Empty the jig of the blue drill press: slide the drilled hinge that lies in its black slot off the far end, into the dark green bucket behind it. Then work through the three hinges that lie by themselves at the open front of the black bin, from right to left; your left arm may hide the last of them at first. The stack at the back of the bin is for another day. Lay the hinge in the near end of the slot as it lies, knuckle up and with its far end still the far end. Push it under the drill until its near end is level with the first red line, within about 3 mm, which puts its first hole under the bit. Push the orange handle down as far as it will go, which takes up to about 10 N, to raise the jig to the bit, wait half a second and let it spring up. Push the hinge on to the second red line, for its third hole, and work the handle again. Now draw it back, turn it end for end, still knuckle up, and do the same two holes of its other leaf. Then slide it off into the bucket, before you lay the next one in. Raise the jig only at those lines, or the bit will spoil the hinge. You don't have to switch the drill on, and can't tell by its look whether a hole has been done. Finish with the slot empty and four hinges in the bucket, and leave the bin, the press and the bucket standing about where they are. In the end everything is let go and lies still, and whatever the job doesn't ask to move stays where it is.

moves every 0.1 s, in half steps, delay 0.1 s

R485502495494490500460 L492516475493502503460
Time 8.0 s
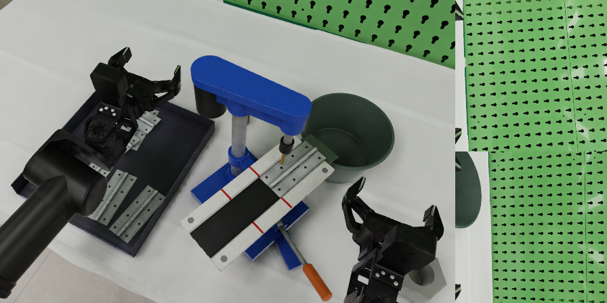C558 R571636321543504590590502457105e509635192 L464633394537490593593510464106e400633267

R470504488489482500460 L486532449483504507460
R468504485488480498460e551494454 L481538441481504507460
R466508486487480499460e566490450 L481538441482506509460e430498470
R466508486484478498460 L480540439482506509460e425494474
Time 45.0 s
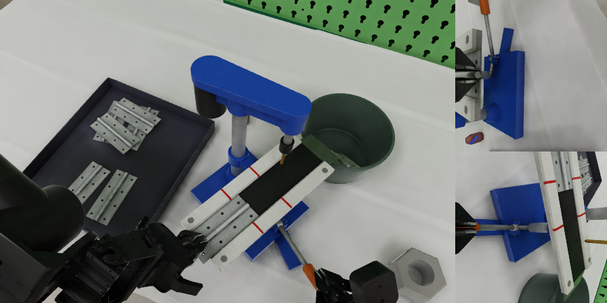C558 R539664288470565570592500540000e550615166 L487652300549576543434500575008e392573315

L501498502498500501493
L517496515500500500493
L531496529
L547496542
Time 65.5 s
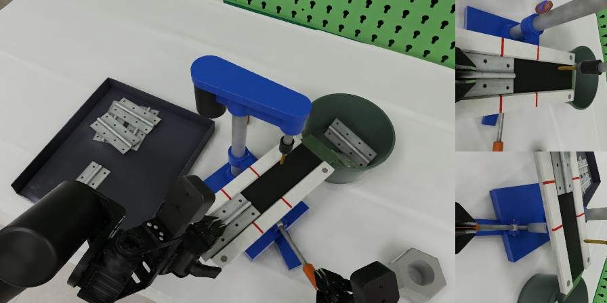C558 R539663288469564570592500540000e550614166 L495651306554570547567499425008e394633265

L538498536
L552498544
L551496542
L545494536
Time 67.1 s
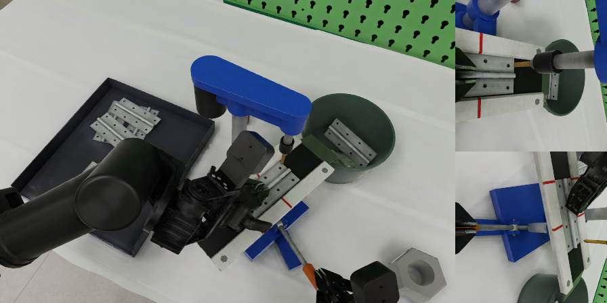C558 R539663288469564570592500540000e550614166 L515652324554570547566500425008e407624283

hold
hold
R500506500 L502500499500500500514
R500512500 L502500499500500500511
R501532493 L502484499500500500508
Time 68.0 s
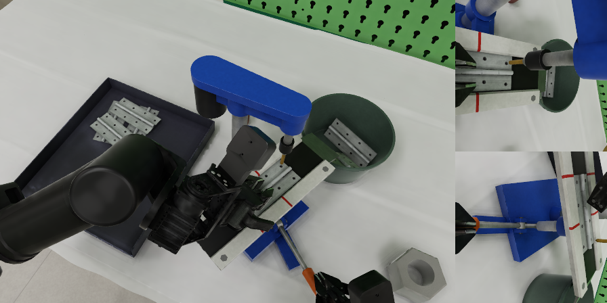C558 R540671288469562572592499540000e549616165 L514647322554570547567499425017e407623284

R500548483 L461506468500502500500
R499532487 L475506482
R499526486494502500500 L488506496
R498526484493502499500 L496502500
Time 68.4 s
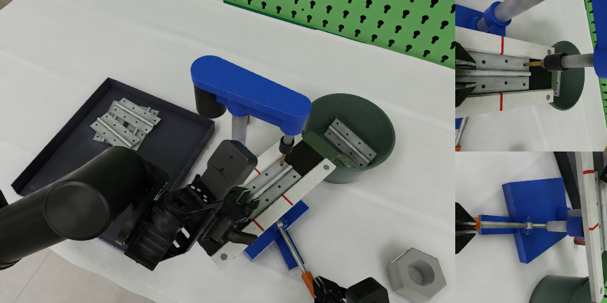C558 R540675288469561573592499540000e547617165 L508647317555569547566500425017e401624283

R500526483493502499500
R500526483492500501500
R500526483492500501500
R499506486492502501500
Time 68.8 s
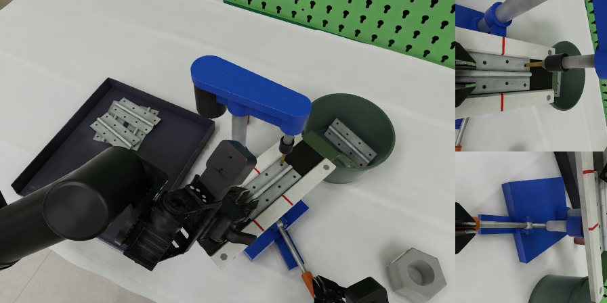C558 R540675288469561573592498540000e547617165 L508648317554569547566499425017e401624283

R496484489491502499500
R496466495
R497456503
R498456505 L500512500
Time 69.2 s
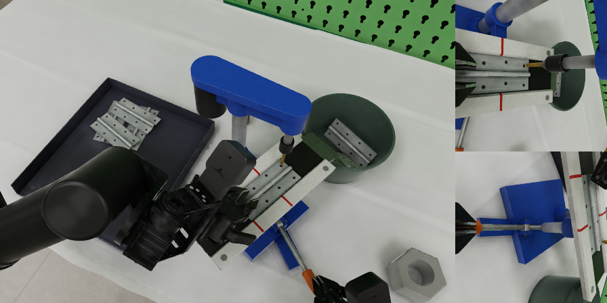C558 R539670287470564571592500540000e549615165 L508648317554569547566499425017e401624283

R499454507 L500526500
R501474504 L499528498
R503490503 L499518496
L499508498501500502483
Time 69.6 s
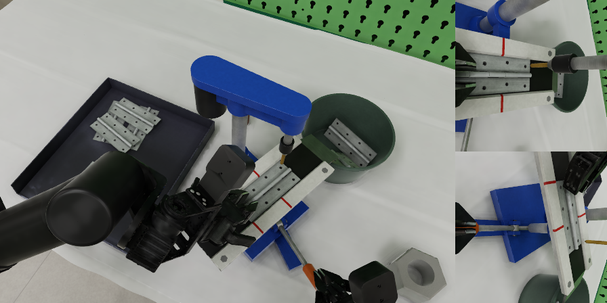C558 R539664288470565570592500540000e550614166 L508651318554569547566499425017e400625282

L500506500501500502483
L503500501500500500492
L504496500500502500494
L519496514500502500494
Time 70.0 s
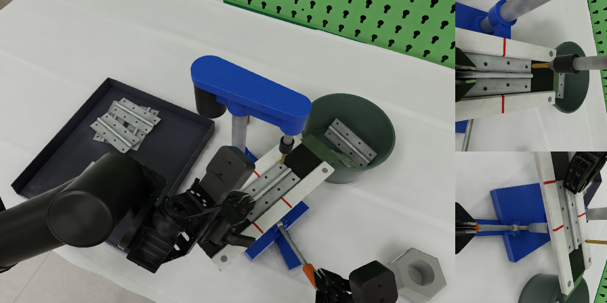C558 R539664288470565570592500540000e550614166 L508651318554569548566500425007e400625282

L535496527500500500494
L541496533
L540496531
L534496525e527480526
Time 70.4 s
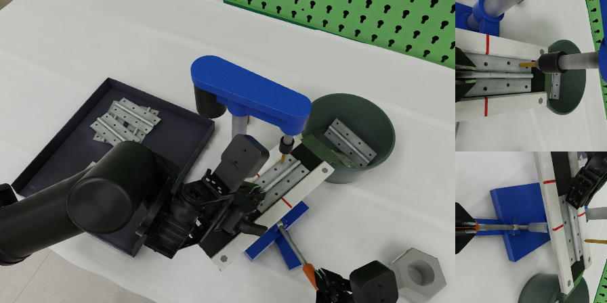C558 R539663288470565570592500540000e550614166 L513651323554570547566500425008e405623285

L528496521e520480524
L522496517
L519496514
L517496510
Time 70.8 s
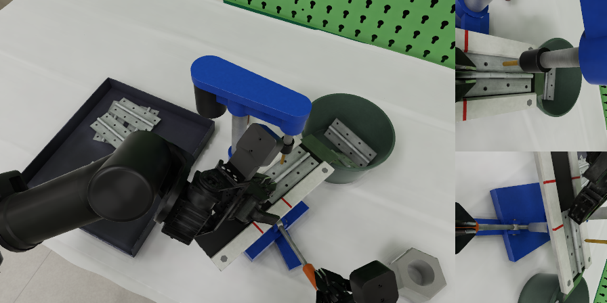C558 R539663288470565570592500540000e550614166 L518651327554570547566500425008e409620288

L514498509
L514500509
L514500509e506486515
L514500507e505484517
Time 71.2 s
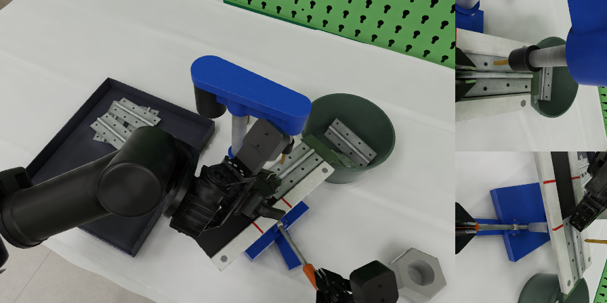C558 R539663288470565570592500540000e550614166 L521651329554570547566499425008e411619289

L507500506
hold
hold
hold
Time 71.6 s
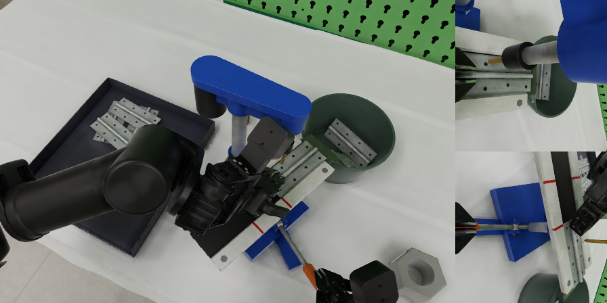C558 R539663288470565570592500540000e550614166 L522651330554569547566500425008e412617291

R500506500 L500500500500500500514
R500512500 L500500500500500500511
R500534494 L500484500500500500508
R499552487 L500468500
R499562481 L501472502
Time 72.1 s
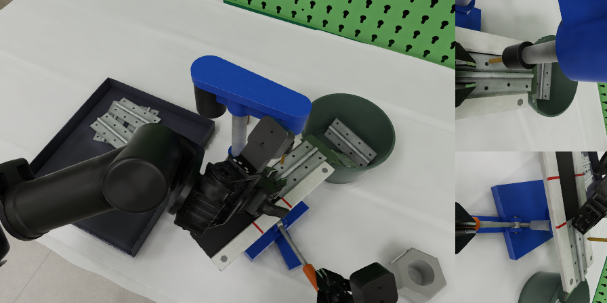C558 R540666289470563571592499539000e550615166 L521650329554570547566500425017e412617292

R501572476 L504488500e496490512
R498562479 L503498497e496490510
R498552484 L497500503
R495534487
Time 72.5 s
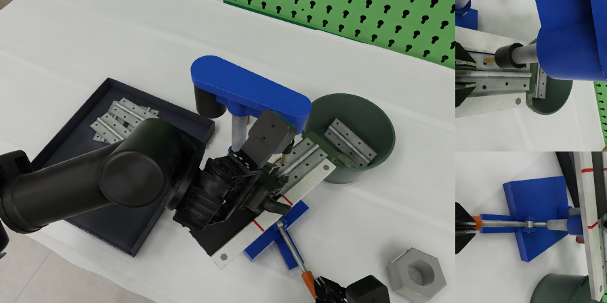C558 R541675287470563572592498539000e548616165 L522648329554569547566500425017e412615293

R494528485
R496528484494500500500
R496526484494500500500
R495526483494500500500
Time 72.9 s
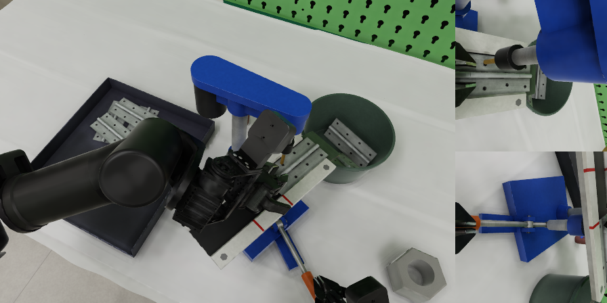C558 R541675288470562572592498540000e547617165 L522648330554569547566500425017e412615294

R495526483492500501500
R494506485492500501500
R494486490492500501500
R494468496
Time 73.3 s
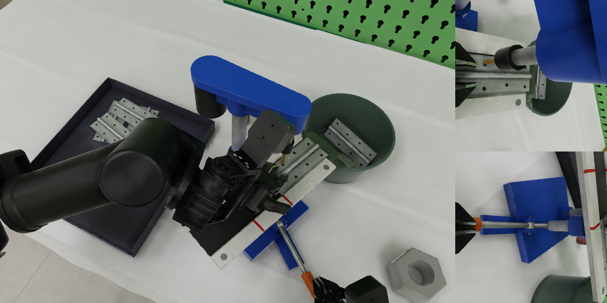C558 R540674287470563571592499540000e548616165 L522648330554569547566500425017e412615294

R494458502
R494456507 L500514500
R495456509 L500526500e493498503
R497478503 L499526498e491496506
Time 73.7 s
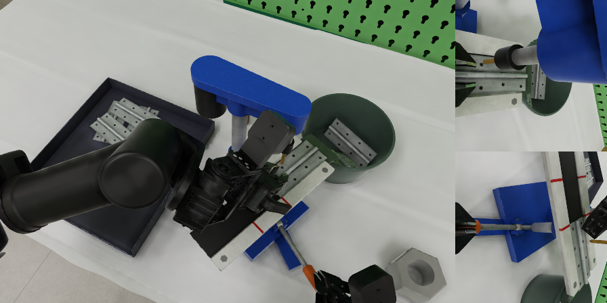C558 R539665288469564570592500540000e550615165 L522649330554569548566500425017e411615294

R501492502 L498516501
L501504502500502500483
L499502503500500500483
L498498501500500500491
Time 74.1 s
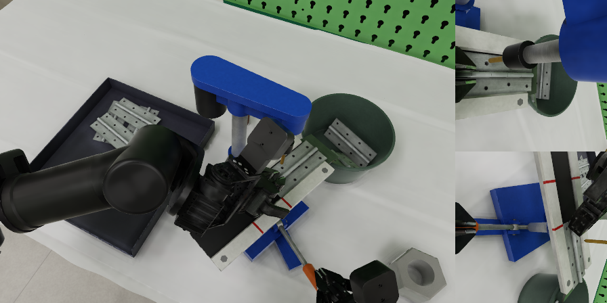C558 R539663288470565570592500540000e550614166 L522652330554569547566500425008e410615294

L499494496500500500493
L483494485500500500494
L470494473500500500494
L455500462
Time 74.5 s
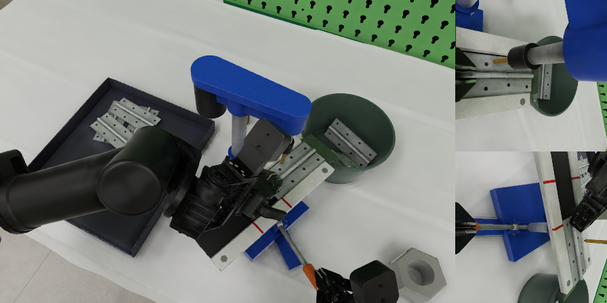C558 R539663288470565570592500540000e550614166 L520651327554570547566500425007e408615294

L448500456
L455502462
L454500460
L450500455
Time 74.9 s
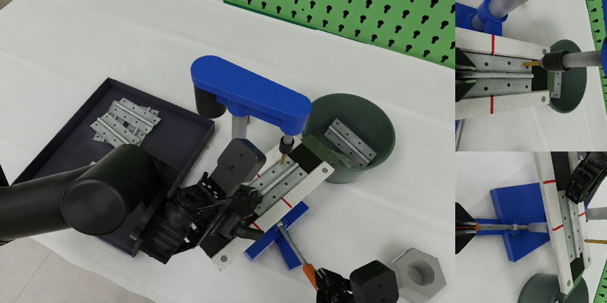C558 R539663288470565570592500540000e550614166 L510651319554570547566500425007e399618291

L455502462
L454502460
L448500456
L454502460
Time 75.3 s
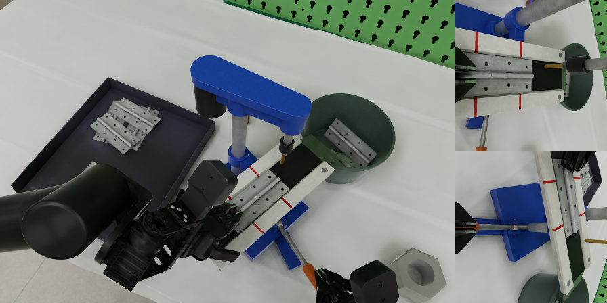C558 R539663288470565570592500540000e550614166 L500651311554569547566500425008e389620287

L454502460
L450500455
L454500460
L465504471
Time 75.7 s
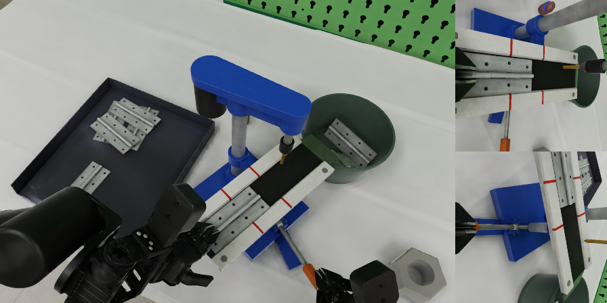C558 R539663288470565570592500540000e550614166 L491651302554570547566500425008e380620283

L472506479
L484504487500500500516
L495502493500500500516
L507488506489500511513
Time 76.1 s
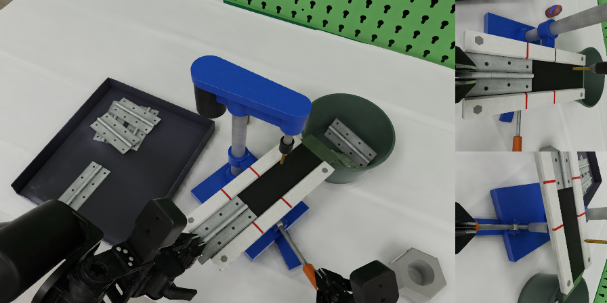C558 R539663288470565570592500540000e550614166 L486652299554570547566500425014e376619282

L513478510479500523505
L526474528482500525500
L532482530481500523500
L531490529479500523500
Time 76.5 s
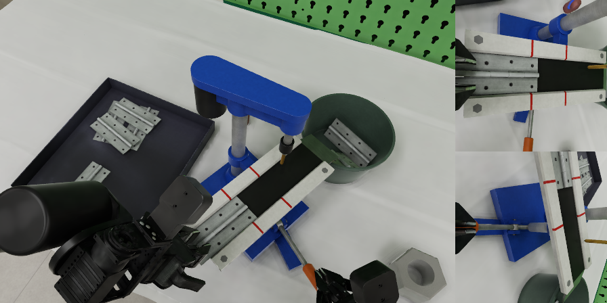C558 R539663288470565570592500540000e550614166 L487650299541584535566500425023e387617289

L530494527478500526500e565422586
L529494529481500527500e562402589
L523492536483500528500
L523492532483500526500
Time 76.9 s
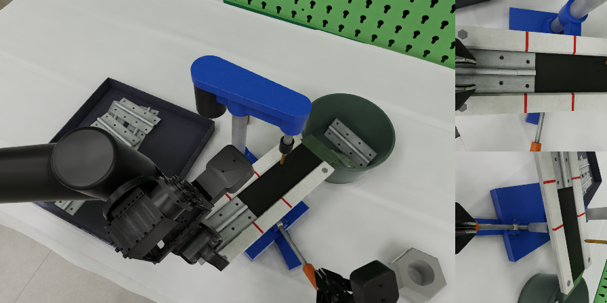C558 R539663288470565570592500540000e550614166 L492651302523596518566498425023e400605302

L524494527486500523500
L519494520491500516500
L511502511493500514500
L503510503489502515500e536454516
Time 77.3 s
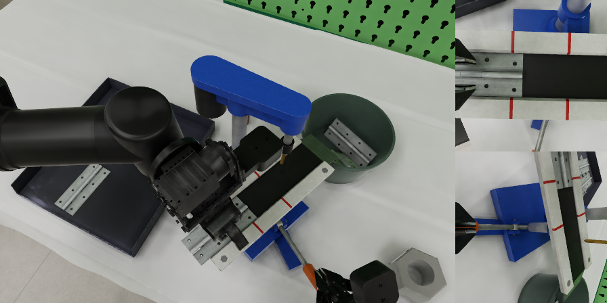C558 R539663288470565570592500540000e550614166 L495651306508599506566500425023e412594308

L501512504489502515500e538452513
L502506510497500508500
L504506505
L502508499500502500491e506474509
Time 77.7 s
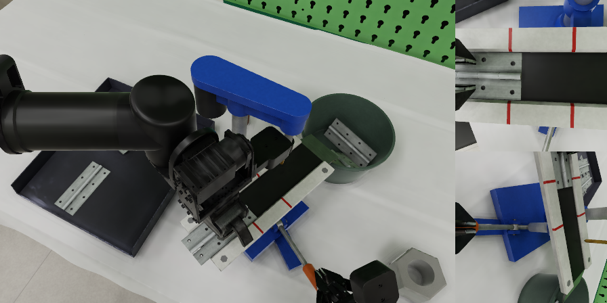C558 R539663288470565570592500540000e550614166 L495653306500600500566500425023e417587310

L502506499500502500491e506466510
L500502504503500501480
L499502503501500502484
L500502500500500500493e504480505
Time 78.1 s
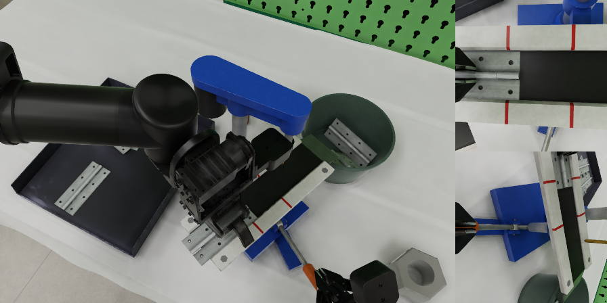C558 R539663288470565570592500540000e550614166 L495654306500600500566500425008e417584312

L500502500500500500493e502482506
L498502501501502502493
hold
hold
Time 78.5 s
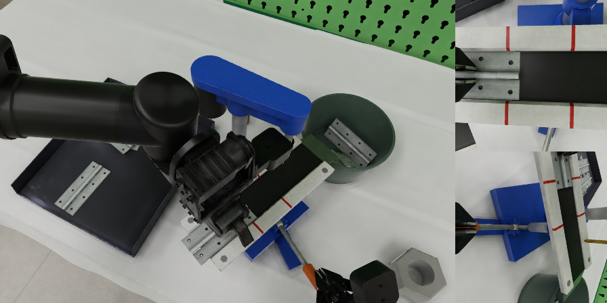C558 R539663288470565570592500540000e550614166 L495654307500600500566500425008e418582312

hold
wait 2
L501488497
L501472497
L503454501501516497493
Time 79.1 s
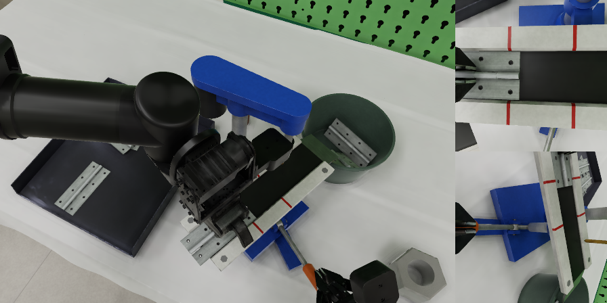C558 R539663288470565570592500540000e550614166 L495653306499600500566500424008e418580312

L504444505501530497493e520424512
L507460506501550497493e538428504
L503478514506566500493
L504492505503568501493
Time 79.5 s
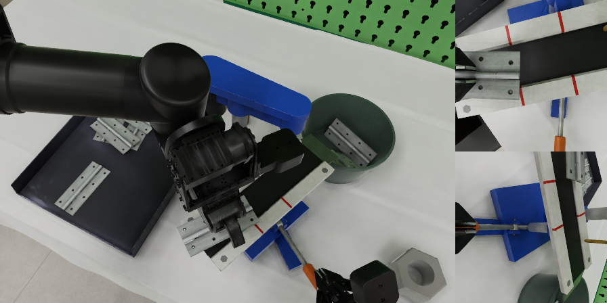C558 R539663288470565570592500540000e550614166 L494646306500600500541500409008e422572313

L508492499500568500493
L510492494497568499493
L510490492497568499493
L504486499500582500493e494402507
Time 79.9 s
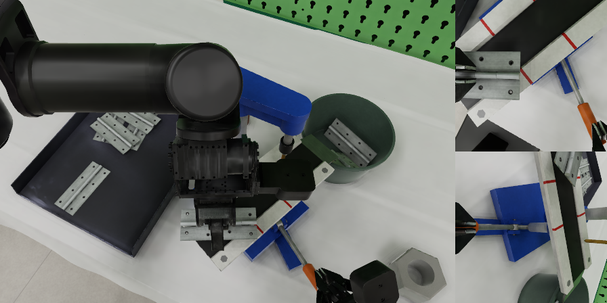C558 R539663288470565570592500540000e550614166 L495647306500600500499500400008e430570311

L499484503503596501493e485384506
L493482505501608504493e478374504
L484482502502618506493e472378500
L471484499503624512493e468392500
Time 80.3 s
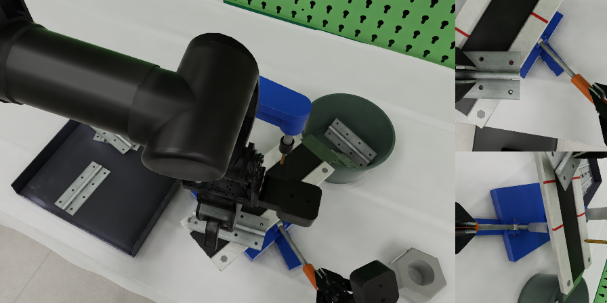C558 R539663288470565570592500540000e550614166 L500646307506600500462502408008e429559311

L458488497504618516493e467416498
L456494503505598513493e468442500
L470498510505574507493
L484496513503566503493
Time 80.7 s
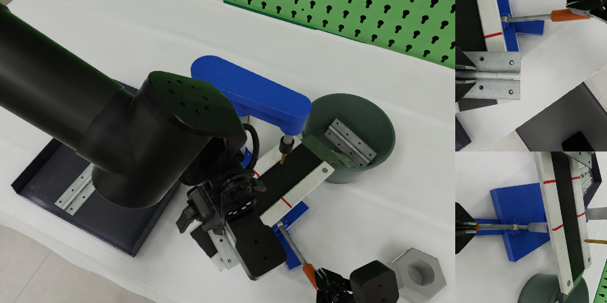C558 R539663288470565570592500540000e550614166 L497645305502600499409502459008e424546312

L486496512501566504493
L488496513502566506493
L488498513504566505493e490514506
L489498511503568503493e494520507
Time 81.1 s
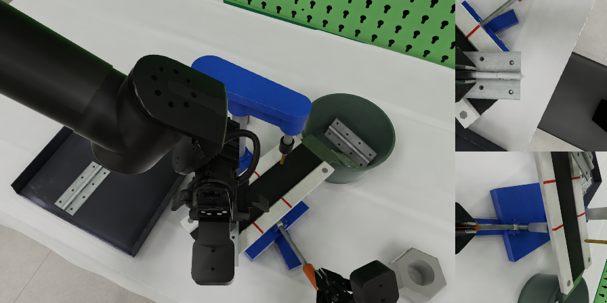C558 R539663288470565570592500540000e550614166 L496645305501600500400501509008e422544312

L491500506499566503493
L493498509501566502493
L495498509503568503493
L495510509503554503493e521526498
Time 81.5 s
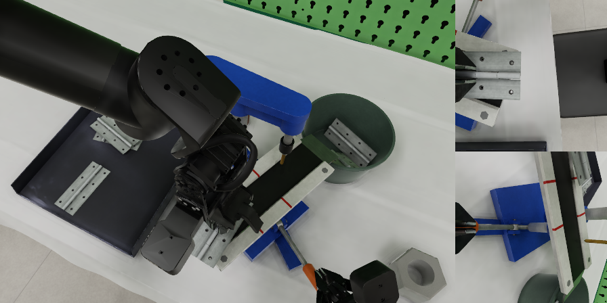C558 R539663288470565570592500540000e550614166 L496645305501600499418502557008e423548312

L499522507503540503493e518538501
L499528507501520502493
L504524509501506502493
L500518511
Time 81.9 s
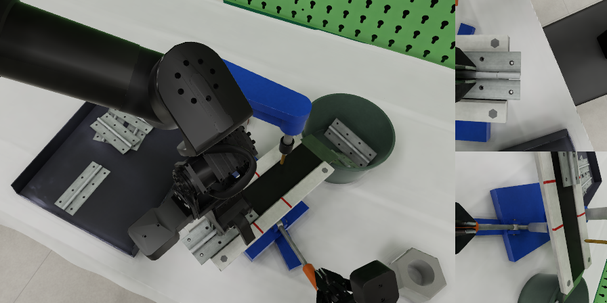C558 R539663288470565570592500540000e550614166 L496650306501600499434502575008e427553312

L497516508
L494514507e495524504
L492512507e493526505
L491510506501500502516
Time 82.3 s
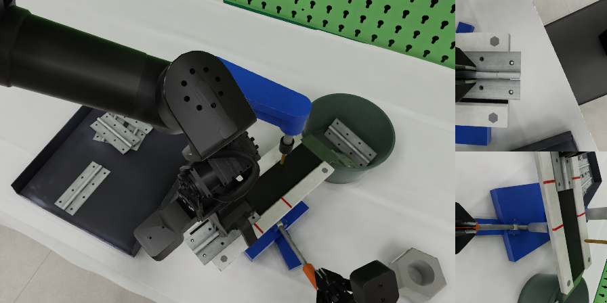C558 R539663288470565570592500540000e550614166 L497652306501600499435502576008e428557312

L490508506501500504516
L489494504512500493513
L487482501521500483505
L500500500500500500500
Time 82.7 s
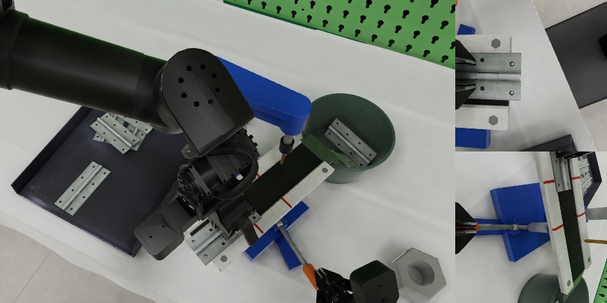C558 R539663288470565570592500540000e550614166 L498652307505600501434502575021e426558313

L500500500500500500500
L512500523515498494500
L491498506506500500500
L490500508
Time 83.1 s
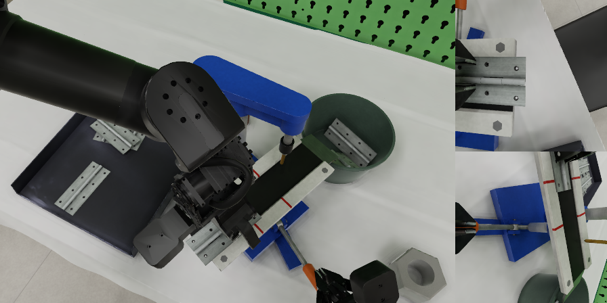C558 R539663288470565570592500540000e550614166 L499652306509600503434504575022e424558313

L490500508
L490500508
L486500508498502505500
L481500507491502506500
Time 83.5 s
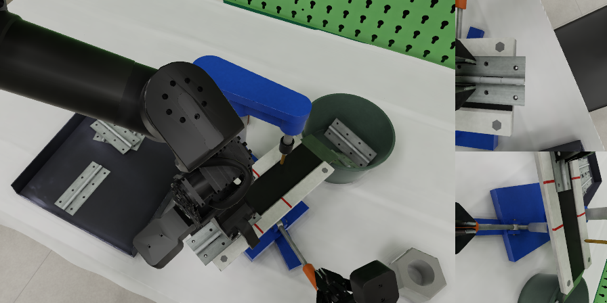C558 R539663288470565570592500540000e550614166 L499652306508600503434503575022e424558313

L486498508489500504500
L487498505488502503500
L493504503494500502491
L499508503498500501491
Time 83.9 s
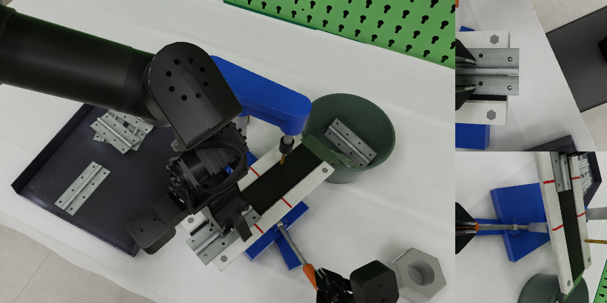C558 R539663288470565570592500540000e550614166 L496652307506600495435508575021e424558313

L498508501500500500480e496520501
L499504503501500502484e494518502
L499500498500500500493
L500500500500500500493
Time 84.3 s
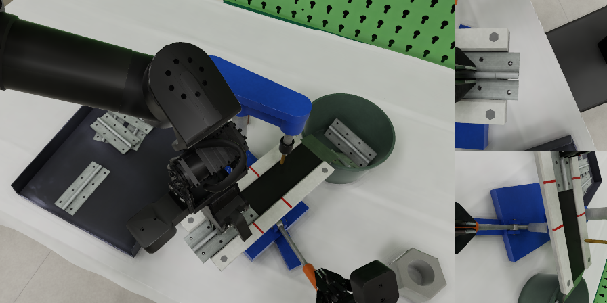C558 R539663288470565570592500540000e550614166 L496653307505600494435508575008e423561313

L496494501504500505493
L495490504508500510493
L496488506512502508493
L496490510512502508493
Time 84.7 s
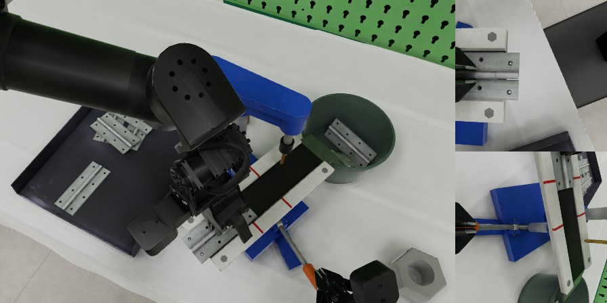C558 R539663288470565570592500540000e550614166 L495652307502600497434503575008e424560313

L498494505507500506493e504504499
L501496502e500508500
hold
hold
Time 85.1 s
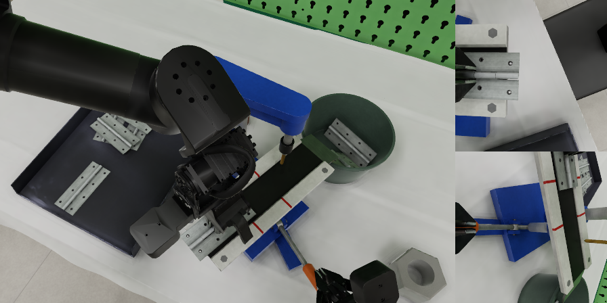C558 R539663288470565570592500540000e550614166 L495652308498600501434498575008e425560313

L501496502
L501496502
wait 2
L506498498499500498493
L510496494499500496493
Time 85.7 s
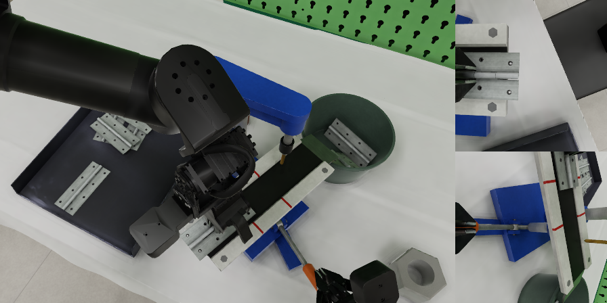C558 R539663288470565570592500540000e550614166 L495651308499600501434498575008e425560313

L509498494
L503502497
L501504497
L501504497e494516502
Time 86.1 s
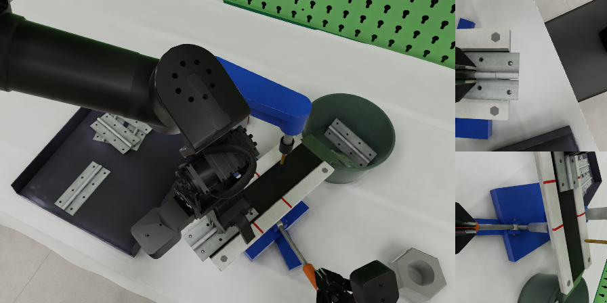C558 R539663288470565570592500540000e550614166 L496651308500600501434499575008e425560313

L499510498e494520502
L499514498
L499510498498500501516
L501506497500500500516
